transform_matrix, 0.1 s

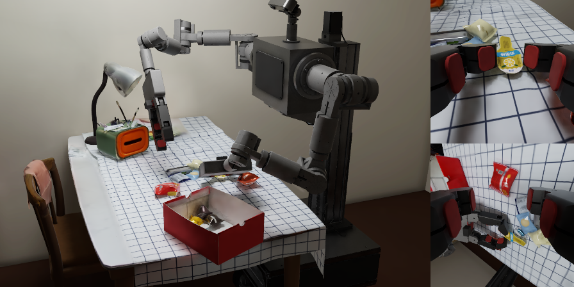R 486 -111 163, -2 59 -81, 2 -81 -59, 106. L 292 -52 29, -15 -87 -47, -98 19 -3, 20. Camera 943 1740 851, -32 -88 -34, -94 34 0
right matrix: 0.999 0.021 -0.024 0.486 0.031 -0.807 0.590 -0.111 -0.007 -0.590 -0.807 0.163; gripper: 0.106
left matrix: -0.117 -0.982 -0.148 0.292 -0.454 0.185 -0.871 -0.052 0.883 -0.035 -0.468 0.029; gripper: 0.020

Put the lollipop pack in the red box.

right matrix: 1.000 0.022 -0.021 0.488 0.031 -0.807 0.590 -0.111 -0.004 -0.590 -0.807 0.165
left matrix: -0.126 -0.981 -0.148 0.291 -0.452 0.190 -0.872 -0.052 0.883 -0.042 -0.467 0.046; gripper: 0.010
